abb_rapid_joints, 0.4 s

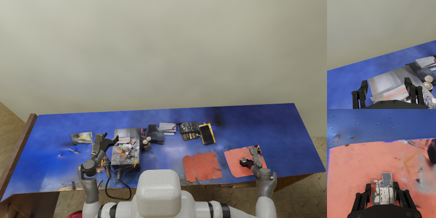R joints -19 56 11 -69 35 22 34, 384 -579 26, 64 9 -77, 15 -99 1, 43. L joints 14 27 -28 -125 -28 46 -25, 468 326 292, 92 -26 -30, -27 -96 1, 72. Camera -101 -23 1402, 57 1 -82, -1 -100 -2
T_ROB_R: MoveAbsJ [-19.0,56.2,10.6,-68.9,34.8,22.5,34.3], vmax, fine, tool0;
T_ROB_R: g_MoveTo 43.0;
T_ROB_L: MoveAbsJ [13.5,27.5,-28.1,-124.7,-28.4,46.5,-25.0], vmax, fine, tool0;
T_ROB_L: g_MoveTo 72.4;

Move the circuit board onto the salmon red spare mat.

T_ROB_R: MoveAbsJ [-18.5,55.8,10.0,-68.2,34.6,22.0,34.4], vmax, fine, tool0;
T_ROB_R: g_MoveTo 32.0;
